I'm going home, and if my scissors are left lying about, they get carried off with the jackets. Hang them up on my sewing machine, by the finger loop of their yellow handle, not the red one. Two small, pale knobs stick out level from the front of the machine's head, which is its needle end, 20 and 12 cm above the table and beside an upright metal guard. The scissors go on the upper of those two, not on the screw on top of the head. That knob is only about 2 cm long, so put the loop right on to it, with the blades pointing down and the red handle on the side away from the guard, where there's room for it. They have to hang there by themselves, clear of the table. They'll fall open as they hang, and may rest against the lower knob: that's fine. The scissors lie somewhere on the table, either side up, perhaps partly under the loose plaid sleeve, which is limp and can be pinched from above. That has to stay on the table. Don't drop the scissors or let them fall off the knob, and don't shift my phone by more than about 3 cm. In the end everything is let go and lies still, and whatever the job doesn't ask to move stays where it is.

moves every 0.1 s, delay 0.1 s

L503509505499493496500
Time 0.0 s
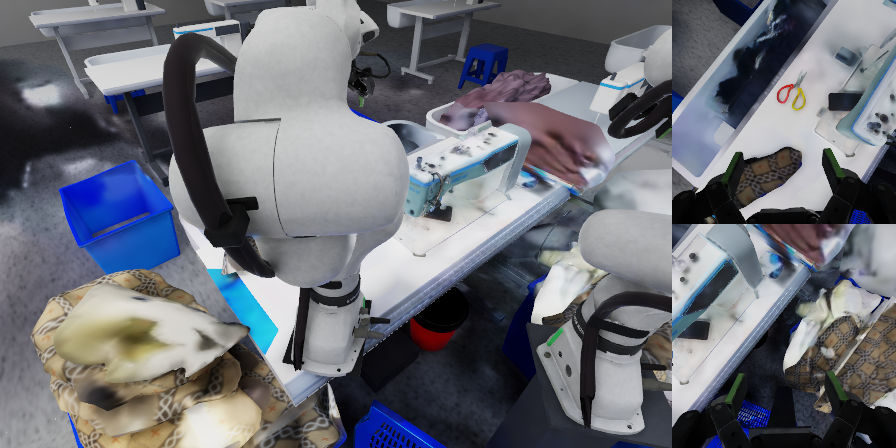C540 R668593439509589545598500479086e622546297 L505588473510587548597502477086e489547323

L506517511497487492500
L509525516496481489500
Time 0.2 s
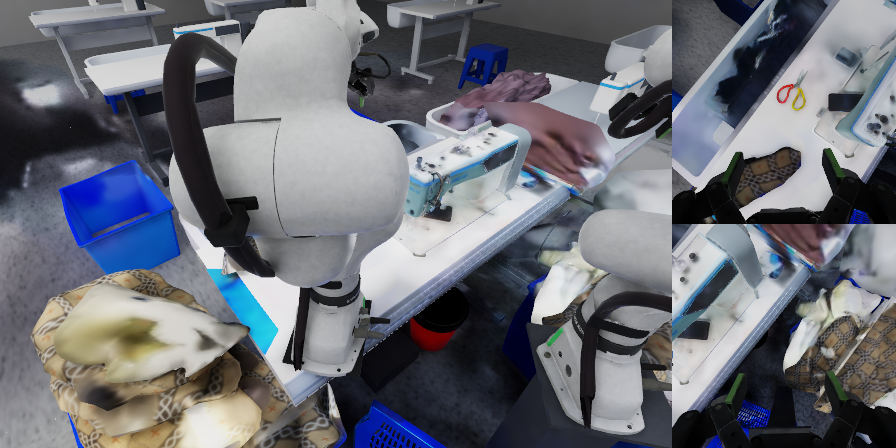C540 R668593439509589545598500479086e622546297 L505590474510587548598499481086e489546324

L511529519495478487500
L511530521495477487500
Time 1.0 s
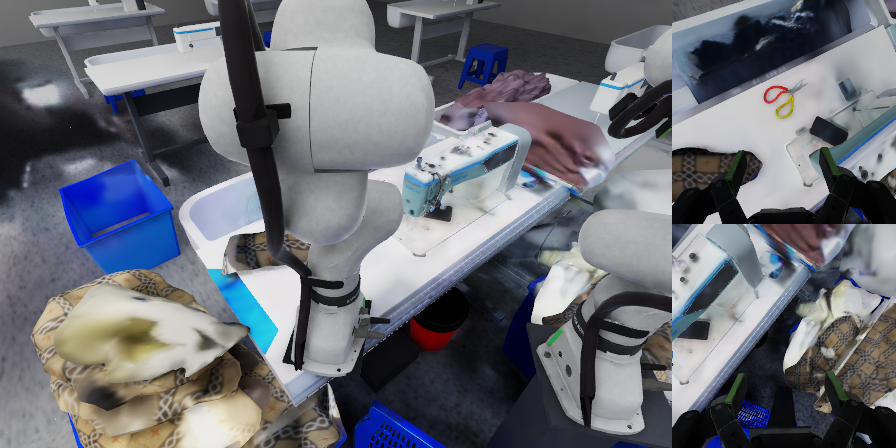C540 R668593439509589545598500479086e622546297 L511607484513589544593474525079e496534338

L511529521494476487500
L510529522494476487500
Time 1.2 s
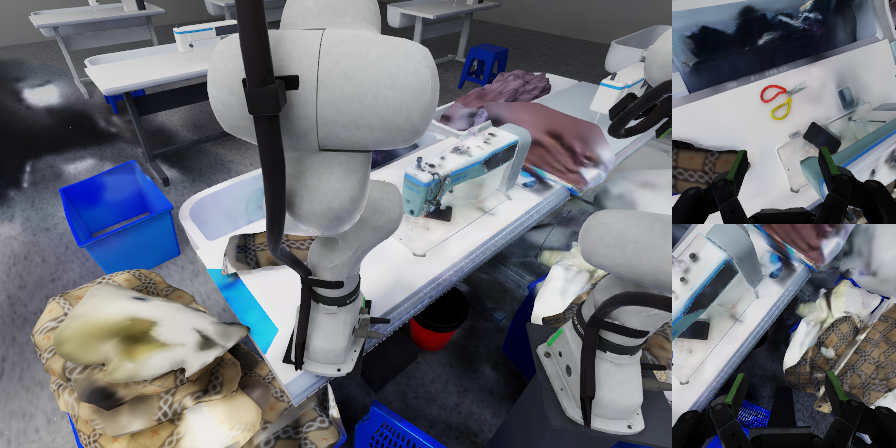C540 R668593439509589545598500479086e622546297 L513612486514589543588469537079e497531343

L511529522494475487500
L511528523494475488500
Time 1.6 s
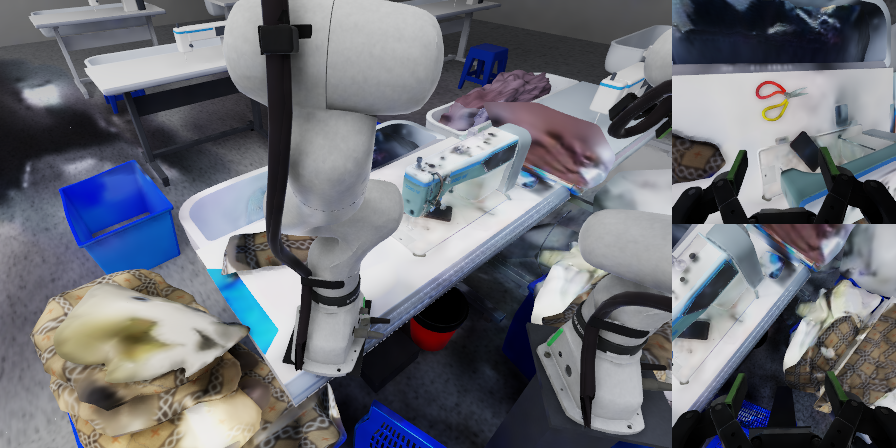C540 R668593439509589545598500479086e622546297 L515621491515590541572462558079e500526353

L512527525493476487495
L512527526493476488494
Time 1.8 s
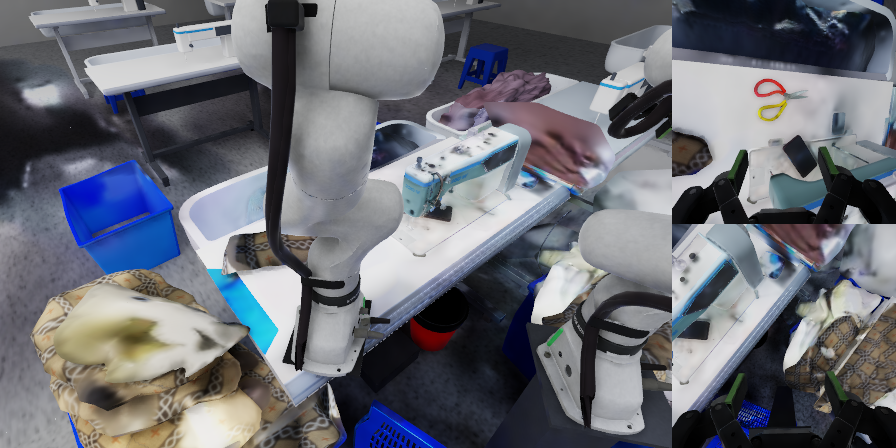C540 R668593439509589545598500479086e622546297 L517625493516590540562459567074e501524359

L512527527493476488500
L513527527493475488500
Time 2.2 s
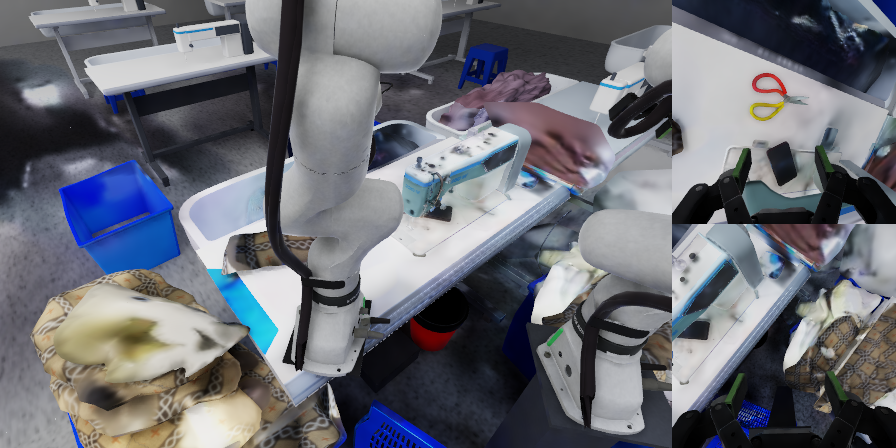C540 R668593439509589545598500479086e622546297 L519633498517591538539459582072e502521372

L513528527493476488500
L513528527493476488500
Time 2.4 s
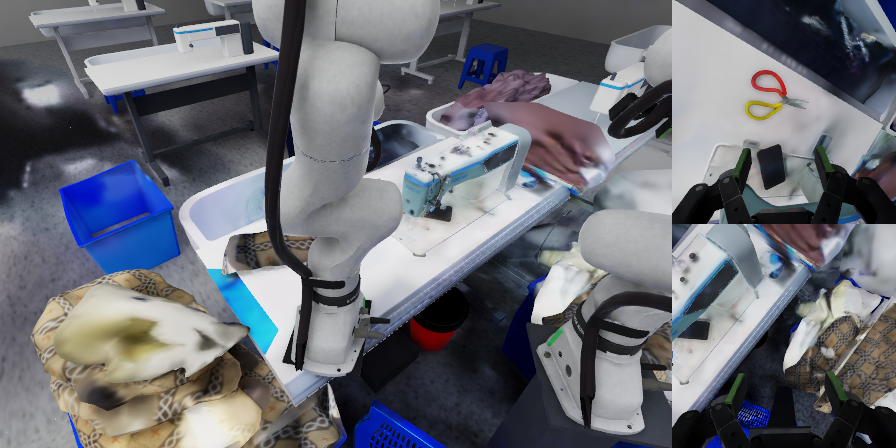C540 R668593439509589545598500479086e622546297 L521638501517591537527460587072e503520379

L513528528493476488500
L513528528494475488494
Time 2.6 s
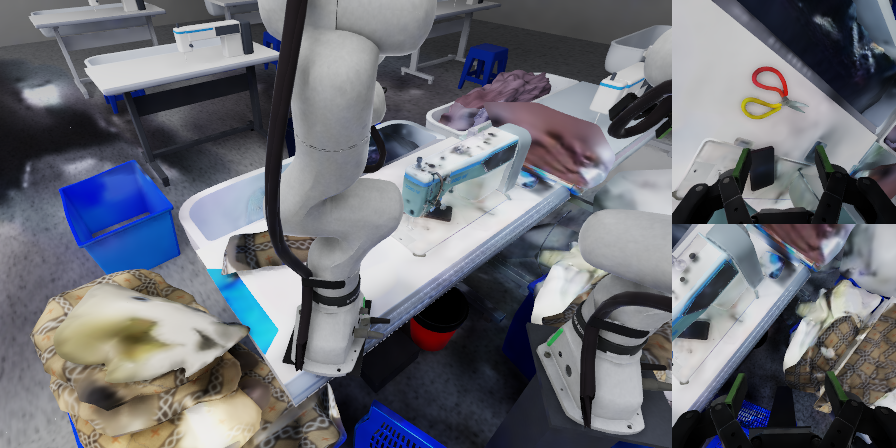C540 R668593439509589545598500479086e622546297 L523643504518592535511462592071e503520387

L514529528493475489494
L514529528493475489494
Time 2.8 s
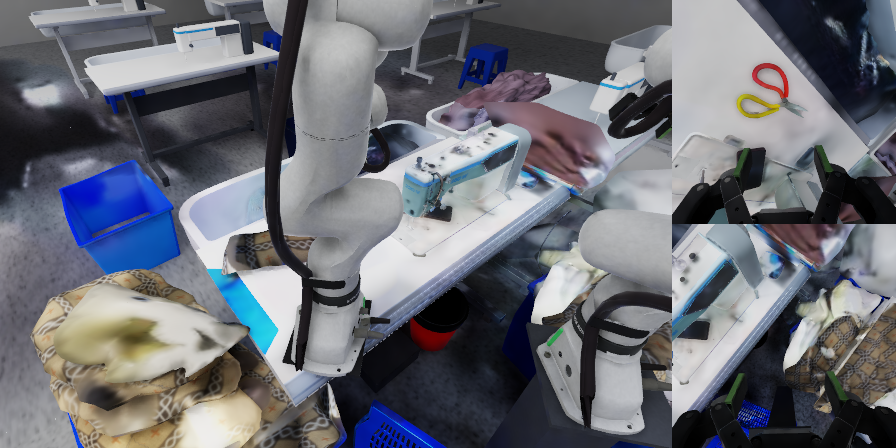C540 R668593439509589545598500479086e622546297 L524646506519592535501465594065e504520393

L514529528493475489500
L514529528494475489500
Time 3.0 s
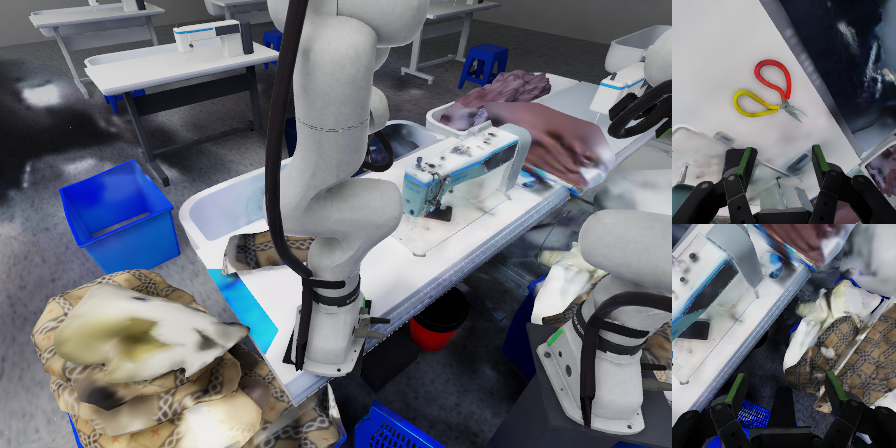C540 R668593439509589545598500479086e622546297 L525651509519592533488469594065e504521399

L513529527494475489500
L514529527493475489500
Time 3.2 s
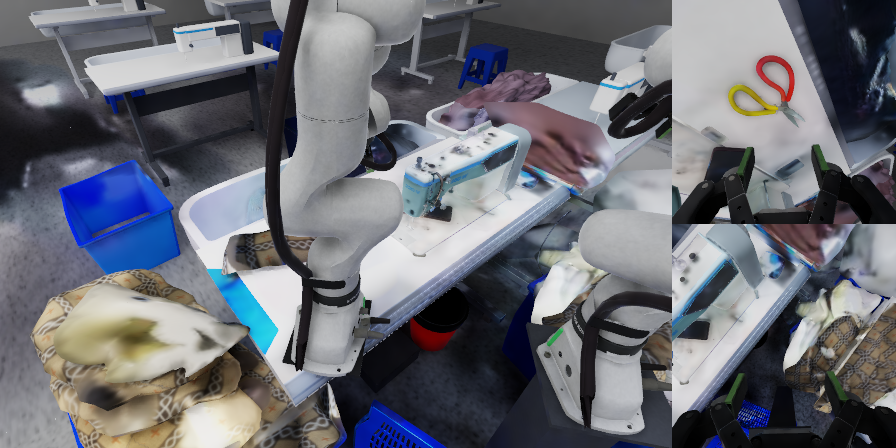C540 R668593439509589545598500479086e622546297 L527655512520593532475473593065e504523405

L514529527493475489500
L515529528493475489495
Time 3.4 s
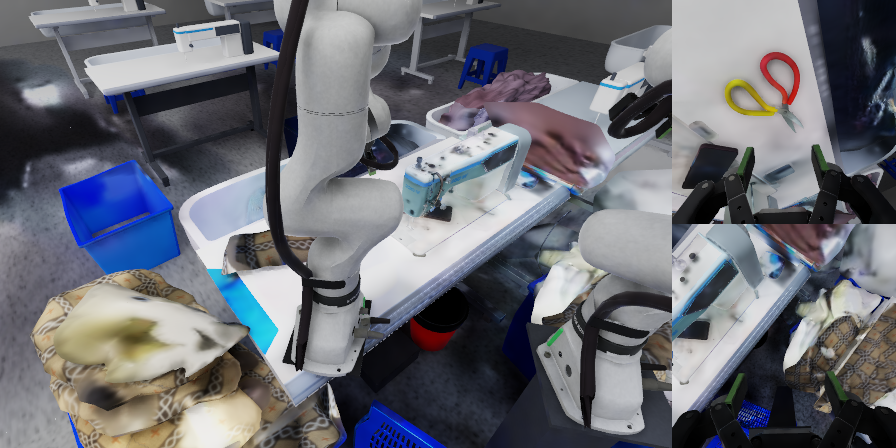C540 R668593439509589545598500479086e622546297 L528660515521593531459480589064e504525413

L516529528494475489495
L514521522496482492500
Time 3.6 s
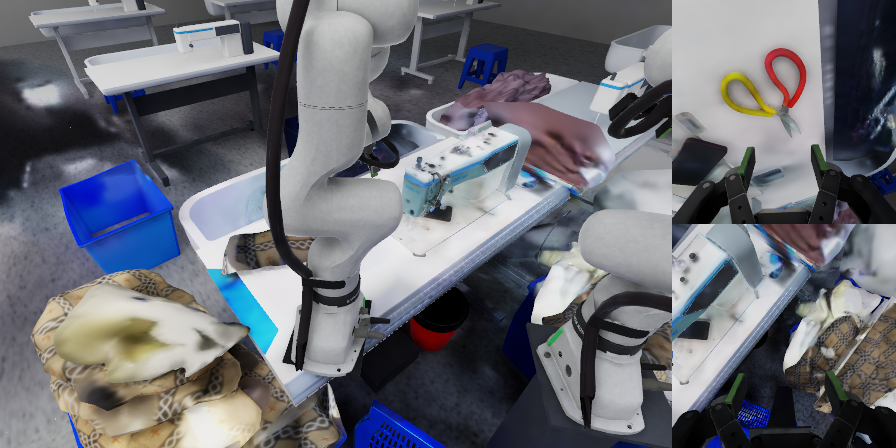C540 R668593439509589545598500479086e622546297 L529664517522593530450484585060e504527417

L513519520496484493500
L511517519496484494500
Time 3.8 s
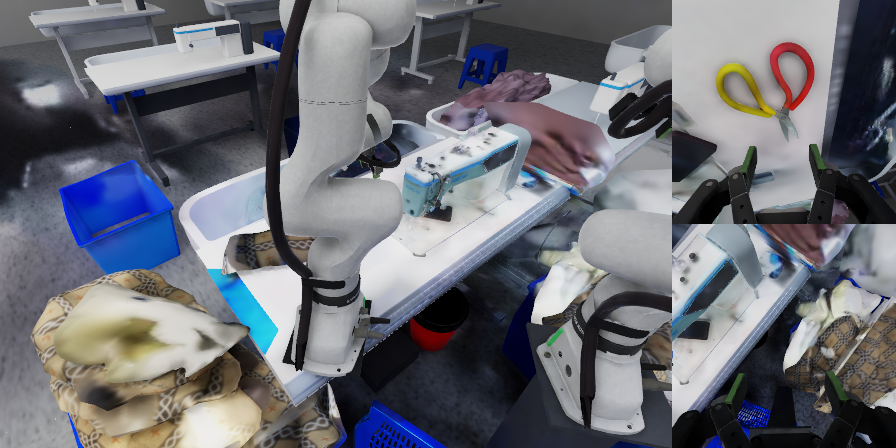C540 R668593439509589545598500479086e622546297 L531668519523593529442489581060e504530422

L510515519496484494500
L508511516498488496500
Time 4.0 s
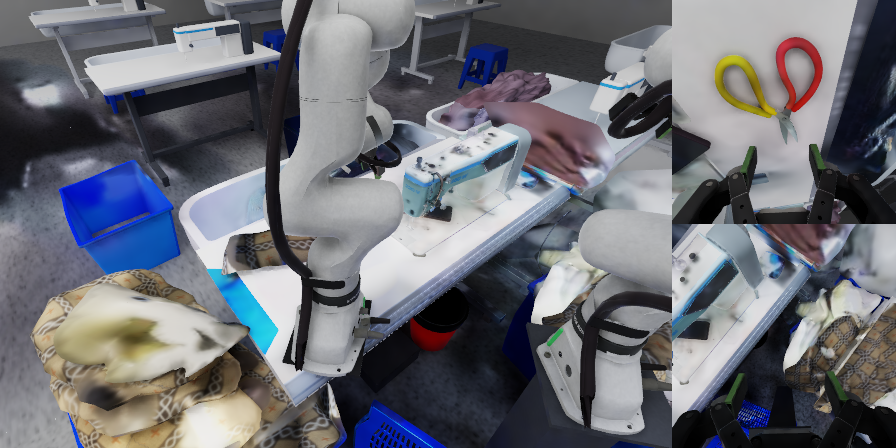C540 R668593439509589545598500479086e622546297 L532669520523593528437492577060e505531424

L507510515498490496500
L506508513499491497500
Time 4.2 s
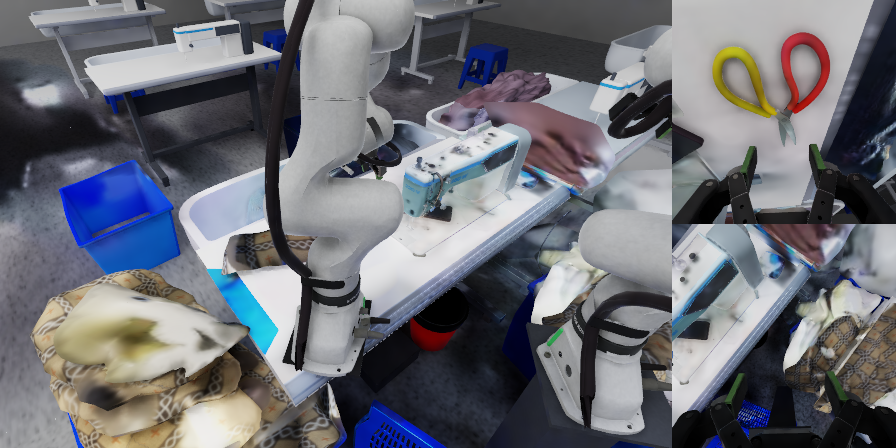C540 R668593439509589545598500479086e622546297 L533672522524593528433495574060e505532427

L505508513499491497500
L505508512499491497500
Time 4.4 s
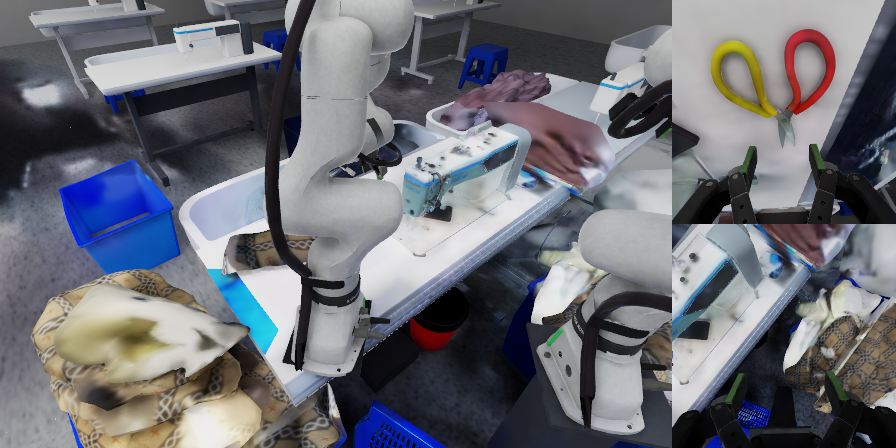C540 R668593439509589545598500479086e622546297 L533673523524593528431496572060e505533428

L505508512499491497500
L505508512499491497500
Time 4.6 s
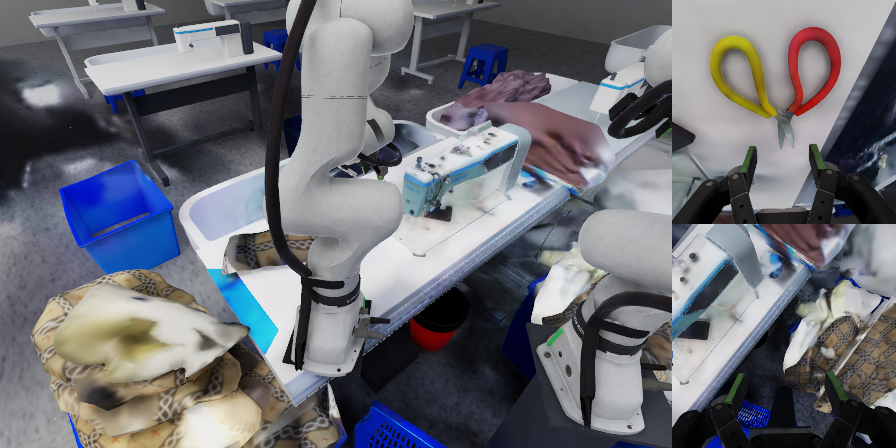C540 R668593439509589545598500479086e622546297 L534674524524593528427499569060e506534430

L504506512499492498500
L504504510500495499500
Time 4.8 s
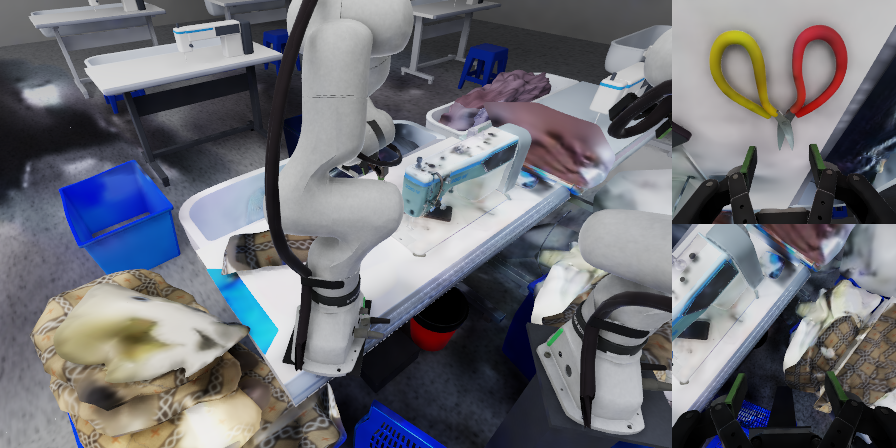C540 R668593439509589545598500479086e622546297 L534675524524593527426500567060e506535430

L503502509500496499500
L503500507
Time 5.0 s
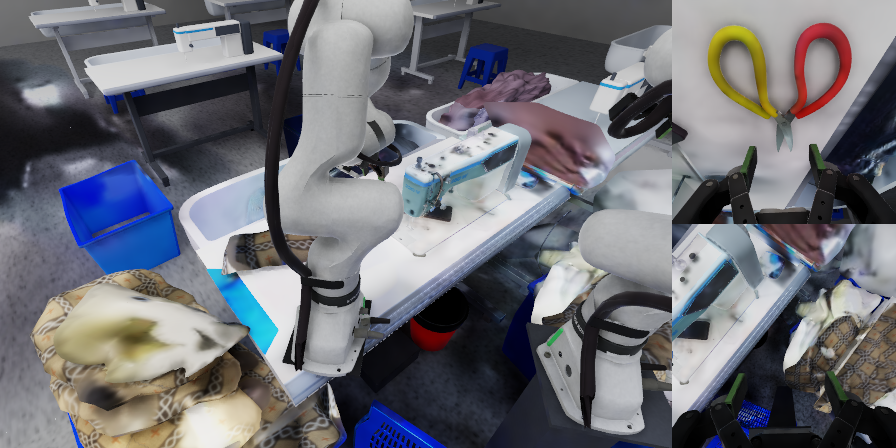C540 R668593439509589545598500479086e622546297 L534676525524593527425500566060e506535431

L502499506
L502499506
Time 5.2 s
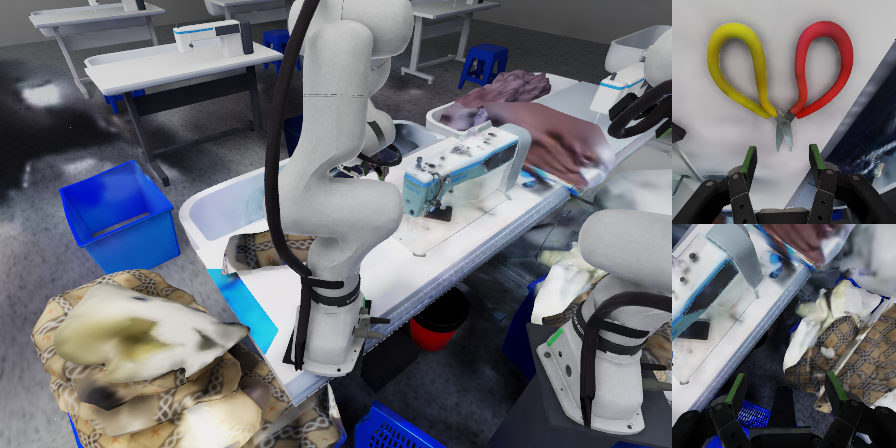C540 R668593439509589545598500479086e622546297 L534676525524593527425501566060e506536431

L502499505
L502499505
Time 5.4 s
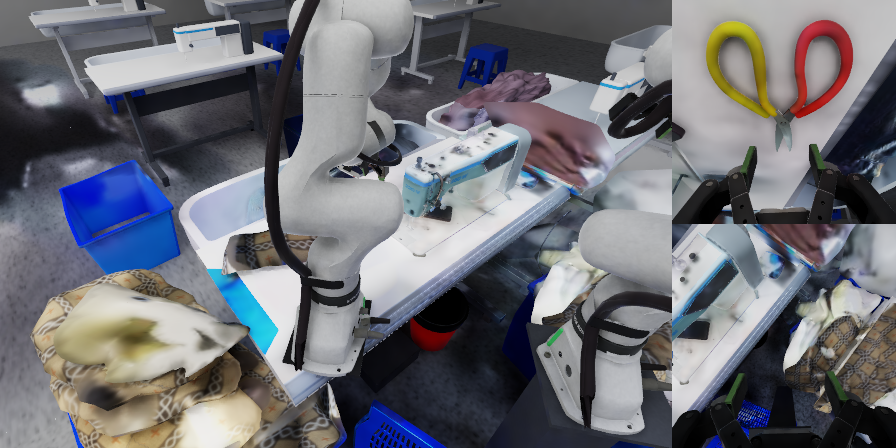C540 R668593439509589545598500479086e622546297 L534675525524593528424501565060e506536431

L501500503
hold
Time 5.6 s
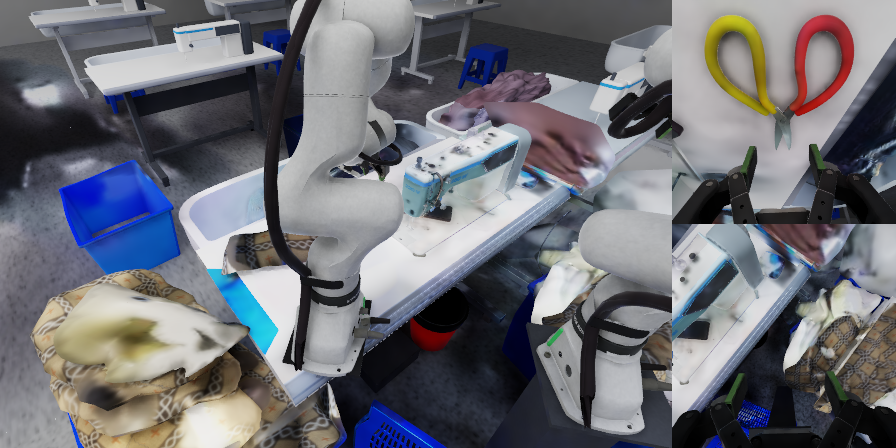C540 R668593439509589545598500479086e622546297 L535675526524593528424501565060e507536432

hold
hold
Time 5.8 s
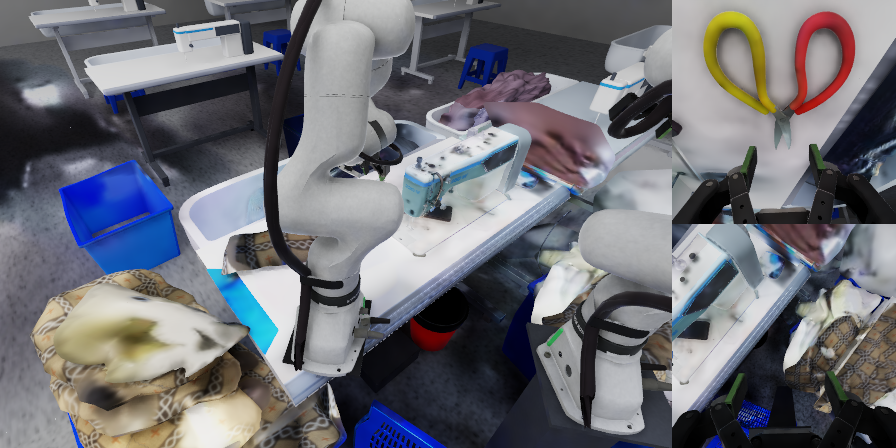C540 R668593439509589545598500479086e622546297 L535676526524593528423501564060e507536432

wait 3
L500506499
L500512499500501501500
L500513499
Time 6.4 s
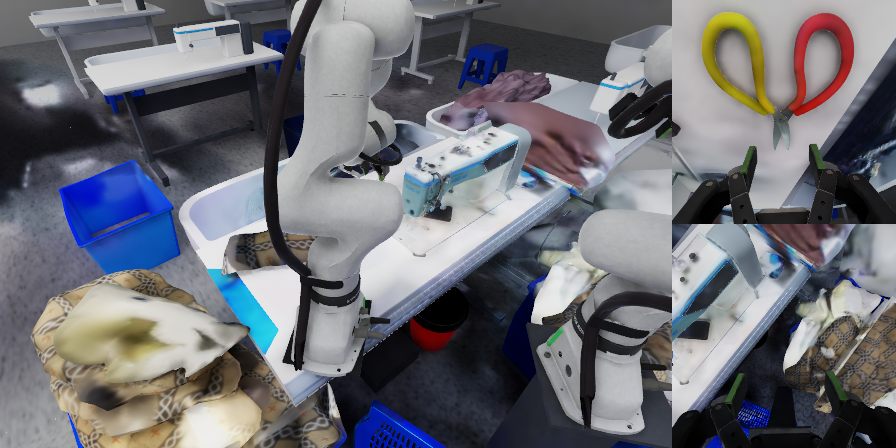C540 R668593439509589545598500479086e622546297 L534676526524593528423500564060e507536432

L501514500
L502513501
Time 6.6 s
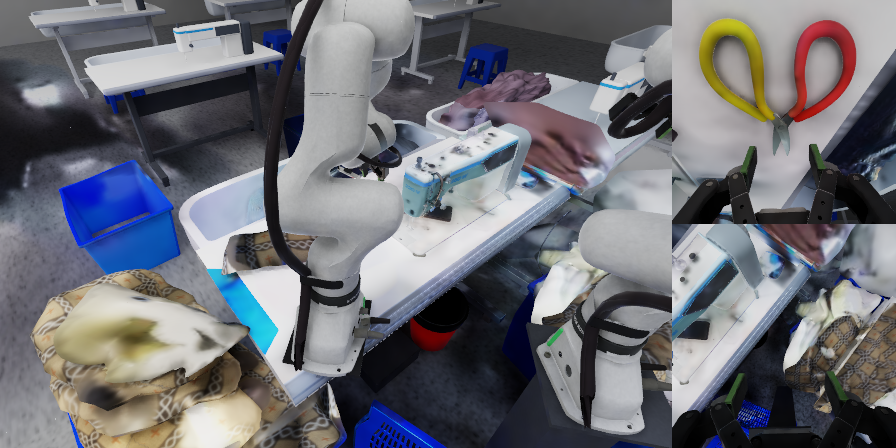C540 R668593439509589545598500479086e622546297 L534679526523593528423500563060e507538434

L503511501
L503511501
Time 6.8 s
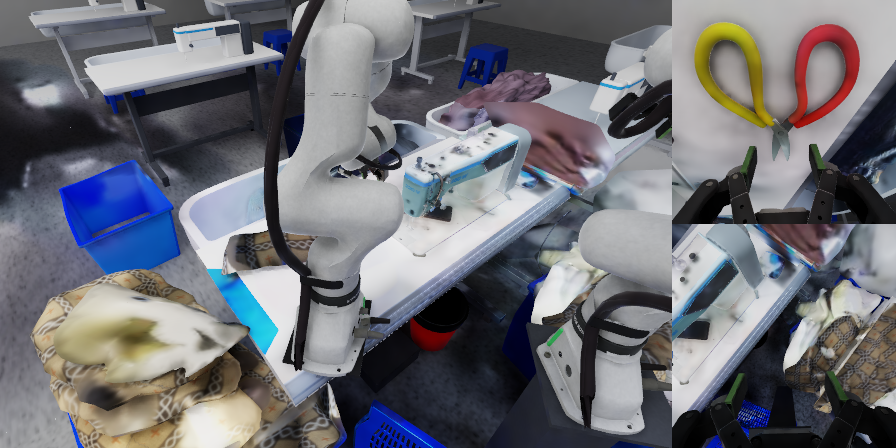C540 R668593439509589545598500479086e622546297 L534681526523593528423500563060e507538435

L502508501
L502507502
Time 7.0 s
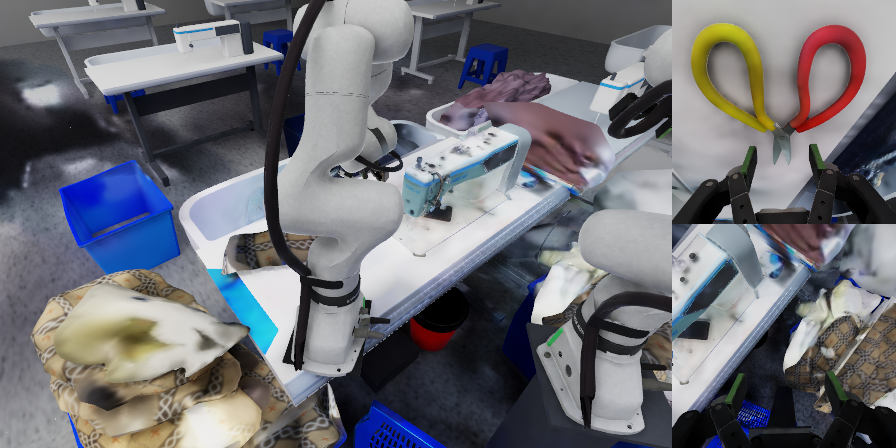C540 R668593439509589545598500479086e622546297 L534682526523593528423500563060e508539436

L501507502
L501505502
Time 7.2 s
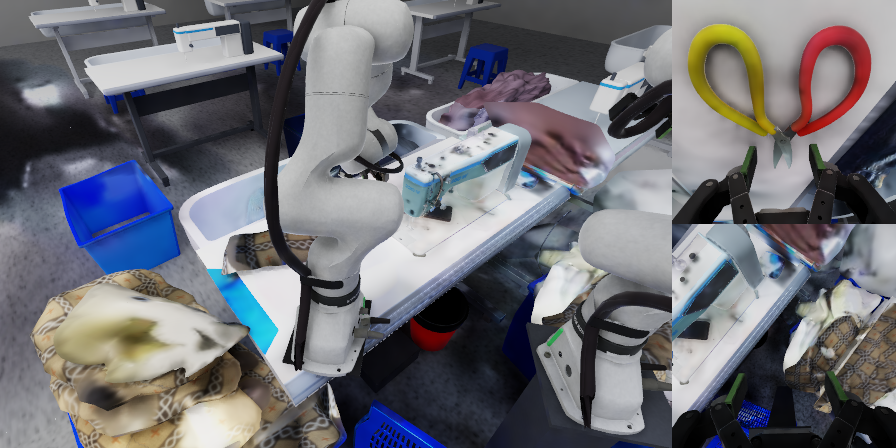C540 R668593439509589545598500479086e622546297 L534683526522593528423500563060e507540437

L501503502
L501501501
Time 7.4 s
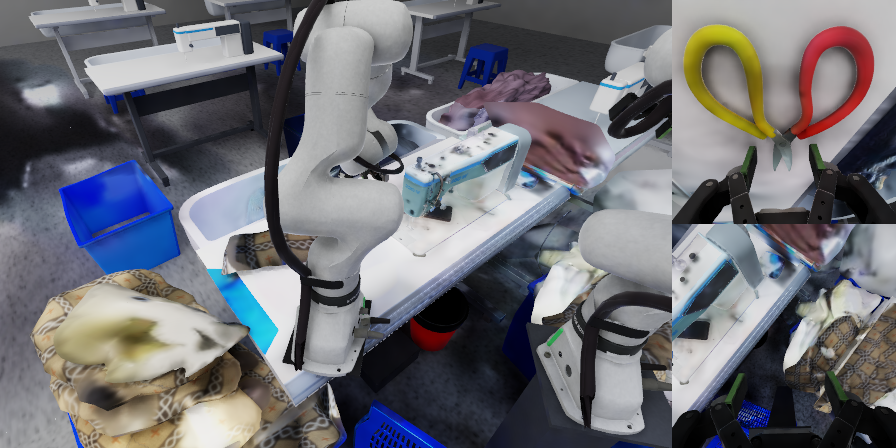C540 R668593439509589545598500479086e622546297 L534684526522593528423500563060e507541437

hold
hold
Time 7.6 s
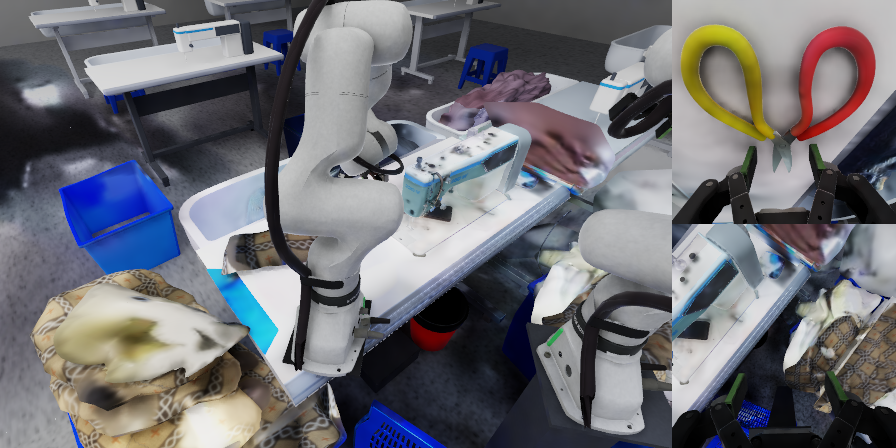C540 R668593439509589545598500479086e622546297 L534684526522593528423500563060e507541438

hold
hold
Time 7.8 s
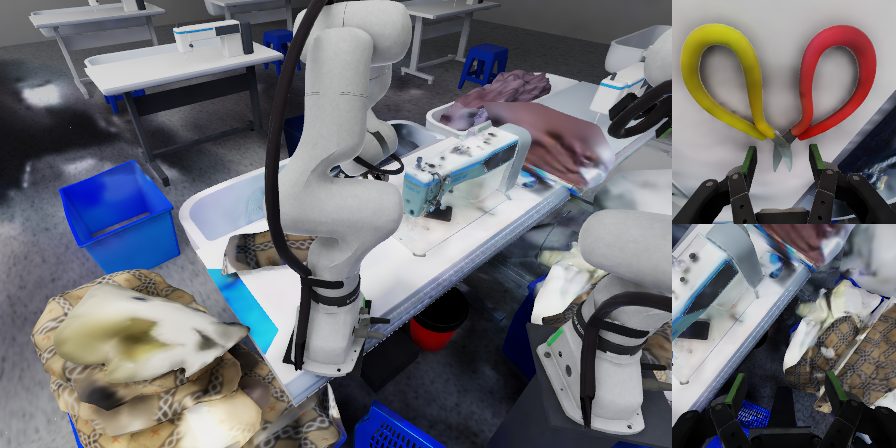C540 R668593439509589545598500479086e622546297 L535684526523593528423500564060e507541438

hold
hold
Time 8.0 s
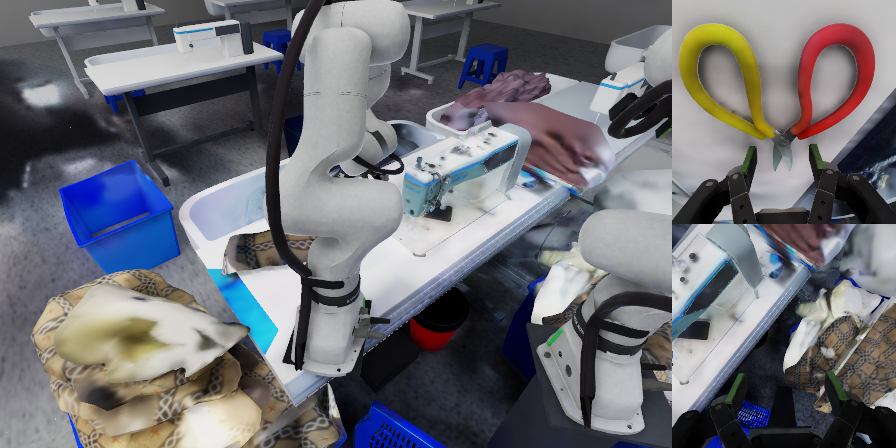C540 R668593439509589545598500479086e622546297 L534684526524593528424500565060e506541438

hold
hold
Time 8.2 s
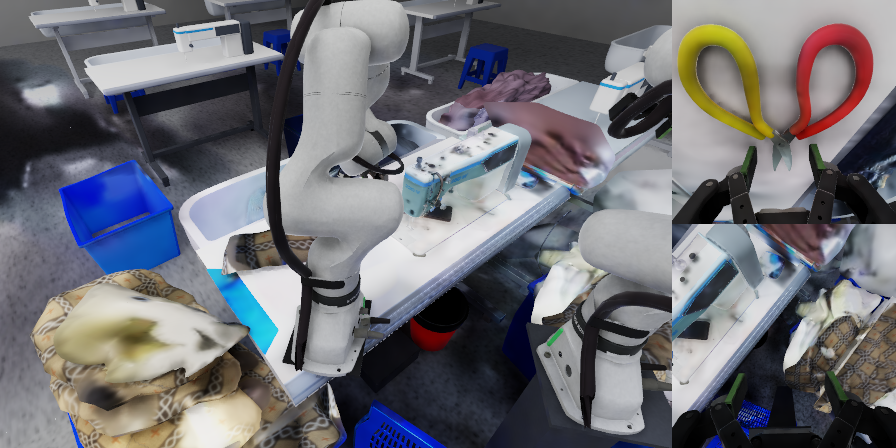C540 R668593439509589545598500479086e622546297 L534684526524593528424500565060e506541438

hold
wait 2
L500500501500500500460
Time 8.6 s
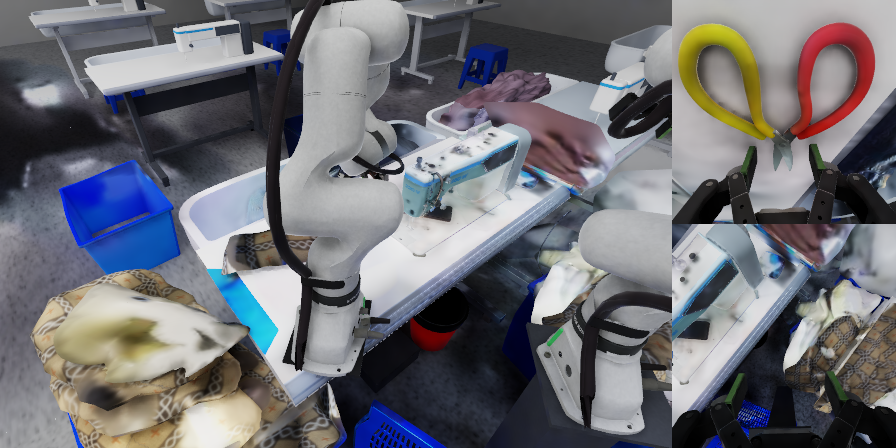C540 R668593439509589545598500479086e622546297 L535684526524593528424500565060e506541438

L500500500500500500460
L500500500500500500460
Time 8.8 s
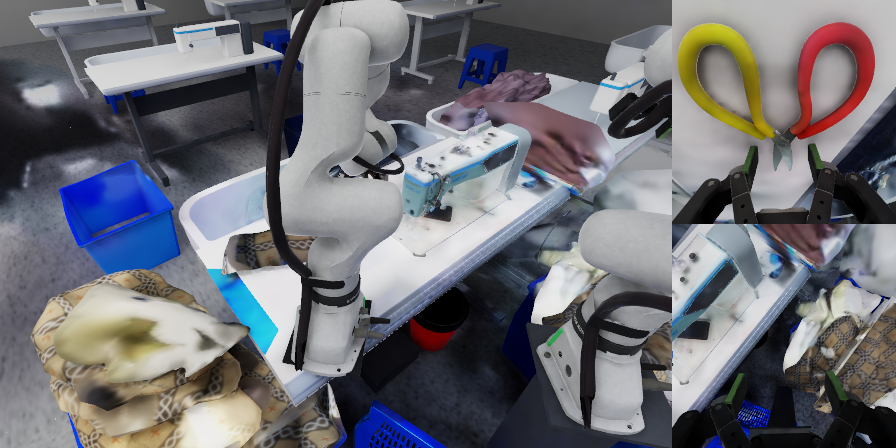C540 R668593439509589545598500479086e622546297 L535684526524593528424500565042e506541438

L500500500500500500460
L500500500500500500463
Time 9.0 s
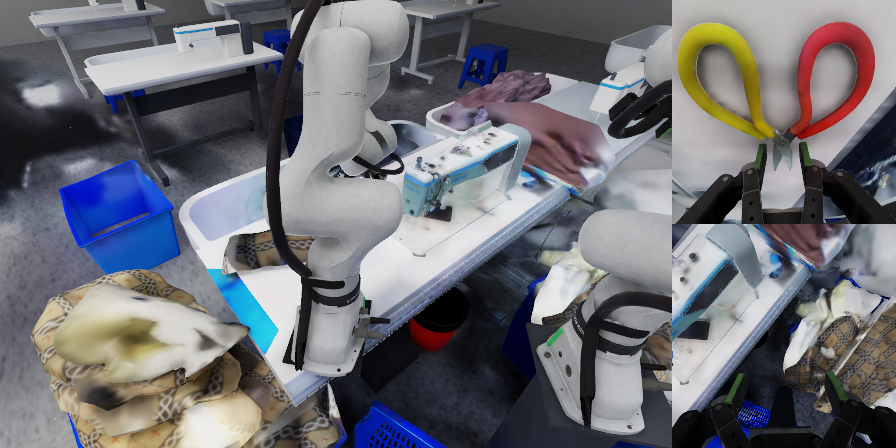C540 R668593439509589545598500479086e622546297 L535684526524593528424500565028e506541438

L500500500500500500472
L499501499500500500482
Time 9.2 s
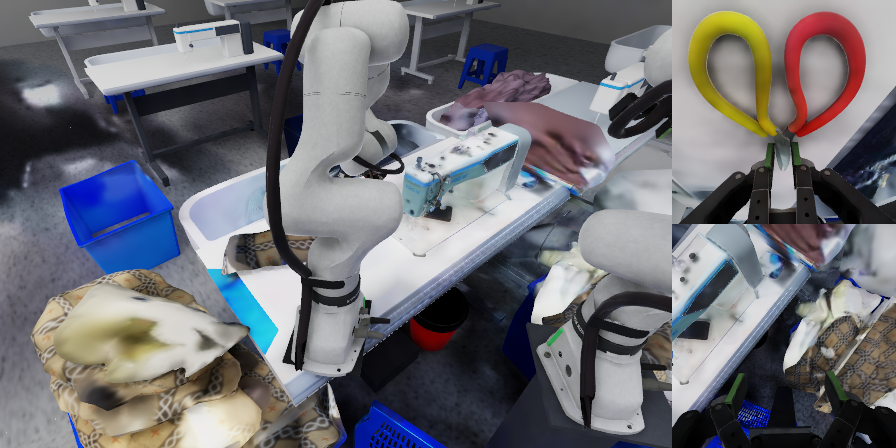C540 R668593439509589545598500479086e622546297 L535684526524593528424500565017e506541438

L499501499500500500484
L499501499500500500484
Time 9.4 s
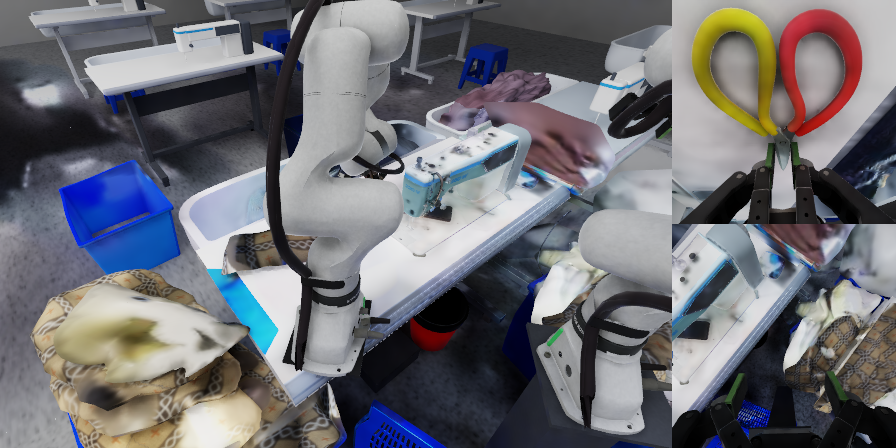C540 R668593439509589545598500479086e622546297 L535684526524593528424500565017e506541438

L499501499500500500484
hold
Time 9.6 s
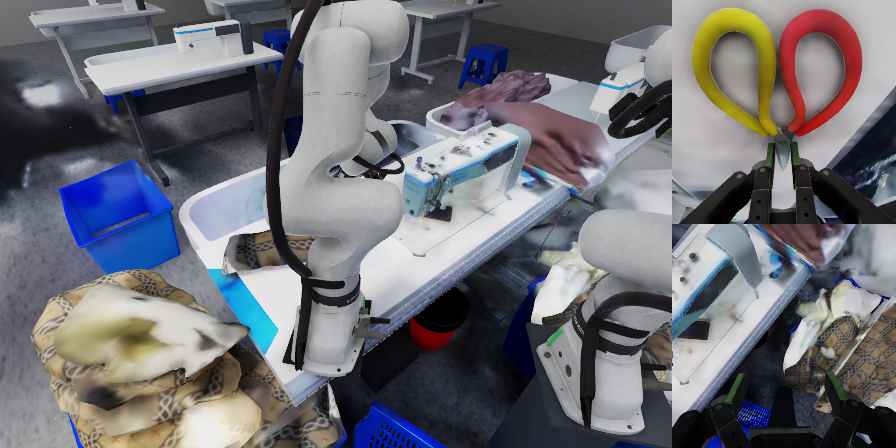C540 R668593439509589545598500479086e622546297 L535684526524593528424500565017e506541438

hold
hold
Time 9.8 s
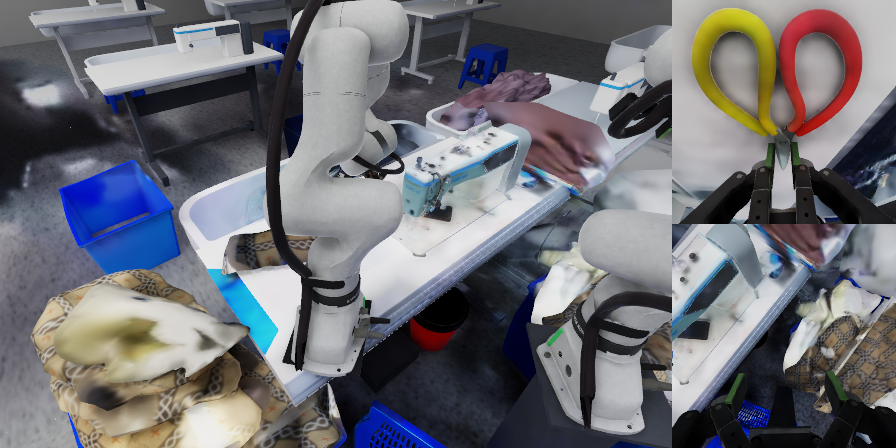C540 R668593439509589545598500479086e622546297 L535684526524593528424500565017e506541438

hold
hold
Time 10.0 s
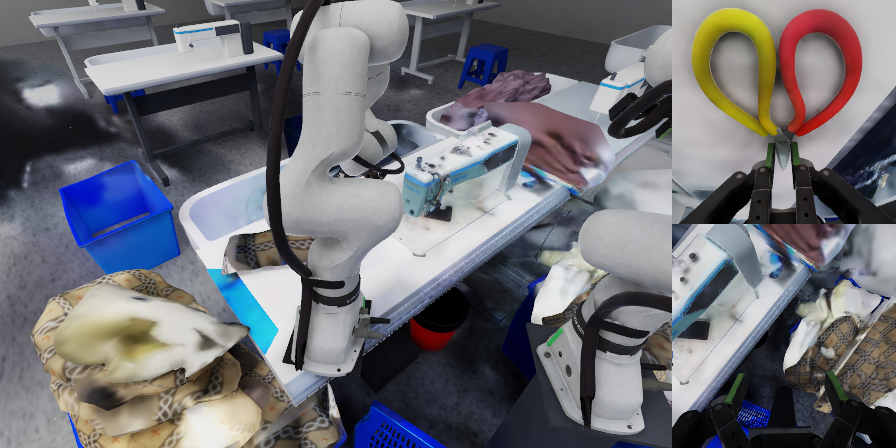C540 R668593439509589545598500479086e622546297 L534683527524593529424500565017e506541438

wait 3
L500481499
L500461498
L506441491501507502490
L514423483503513503490
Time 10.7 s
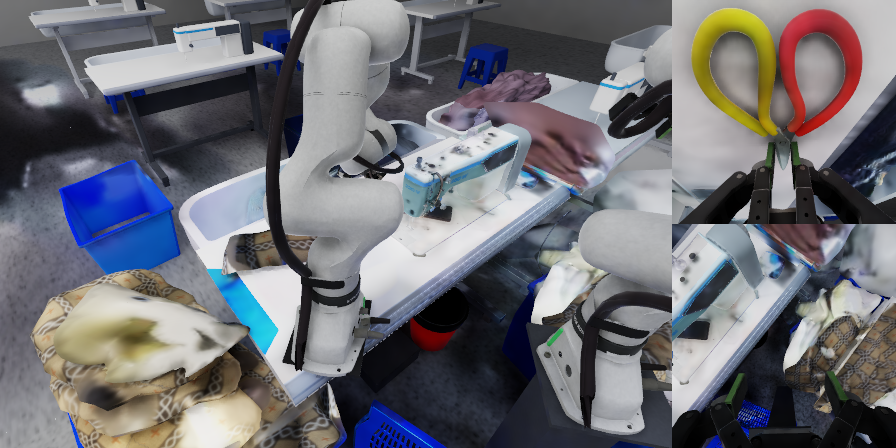C540 R668593439509589545598500479086e622546297 L534680528523593529425498566017e507538435

L520417472506515508490
L515435471505510507490
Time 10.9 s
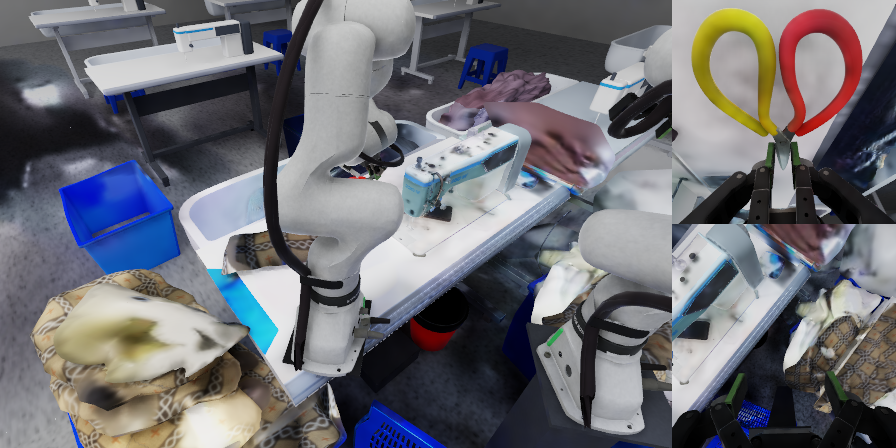C540 R668593439509589545598500479086e622546297 L537670527523592531431493572017e508534428

L515440465506509509490
L514445464507509511490
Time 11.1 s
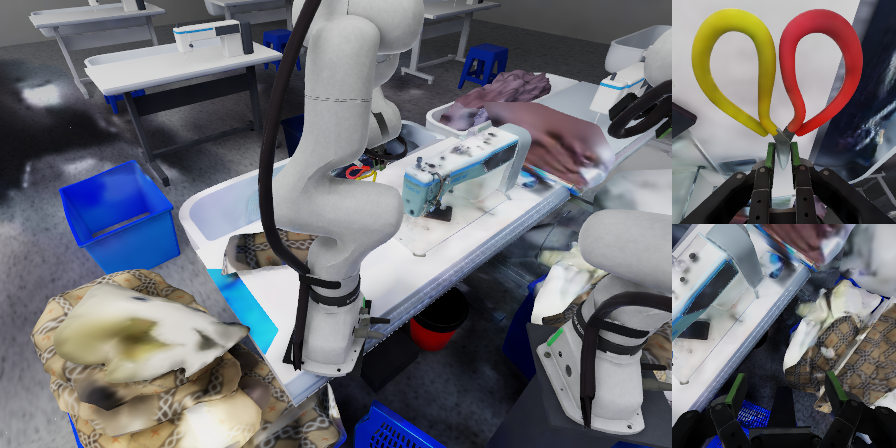C540 R668593439509589545598500479086e622546297 L540660523520592534437486577017e509528419

L510455470506506510490
L510453473508505509490
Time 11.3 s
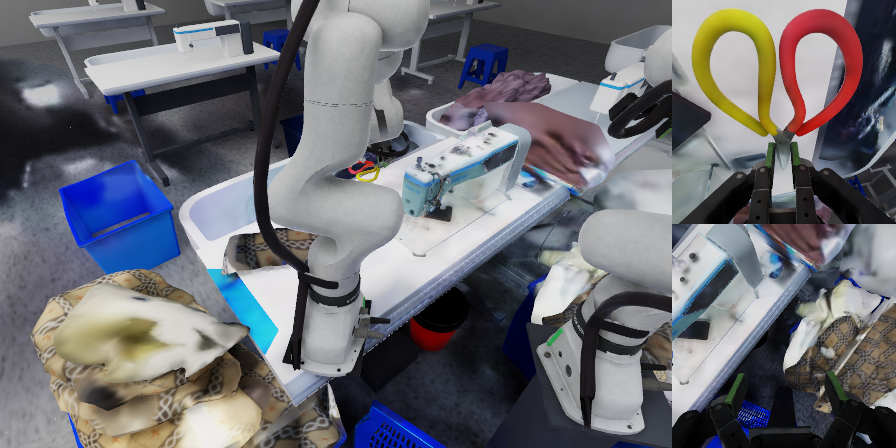C540 R668593439509589545598500479086e622546297 L542656521517592535441481579017e509526414

L507460476507504508490
L509452473509505511490
